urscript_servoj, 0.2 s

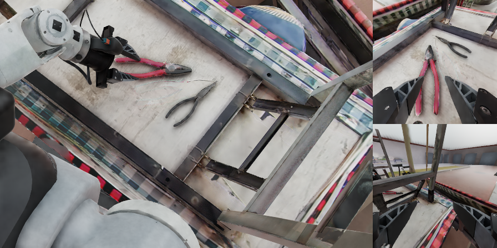R joints -129 -36 101 -54 66 -39 66, 253 -503 799, 84 47 -26, 49 -87 0, 80. L joints 87 -72 -71 -68 20 4 -48, 363 76 614, 27 -63 -73, -92 -39 0, 46. Camera 51 -234 1721, 22 11 -97, 47 -88 0
servoj([-2.2490, -0.6316, 1.7681, -0.9485, 1.1498, -0.6868, 1.1487]) # right
rq_move(0) # right
servoj([1.5198, -1.2647, -1.2311, -1.1784, 0.3422, 0.0767, -0.8392]) # left
rq_move(108) # left

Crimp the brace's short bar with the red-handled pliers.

servoj([1.5333, -1.2515, -1.2648, -1.1139, 0.2887, -0.0578, -0.8426]) # left
rq_move(104) # left
